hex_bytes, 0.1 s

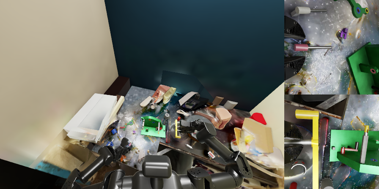R 367 1016 514, -33 91 26, 16 -22 96, 12. L -135 1170 435, 33 74 58, 85 3 -52, 38. Camera 1192, 0 71 70, 100 0 0

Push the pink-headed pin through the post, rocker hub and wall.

800800800800800800FFF8028057FF800800800FFF
